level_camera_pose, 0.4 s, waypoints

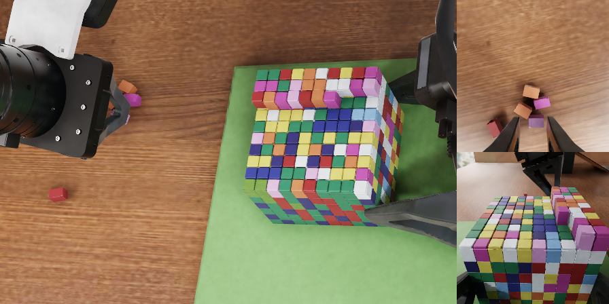R -151 670 336, -98 14 17, 17 0 99, 81. L -361 676 413, 13 93 34, 92 1 -38, 21. Camera 698, -33 83 44, 93 37 0
R462668334402514517517500599081 L410669353513593534592501462021

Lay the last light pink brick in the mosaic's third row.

R462668334402514517517500599078 L410670352513594532592500462021
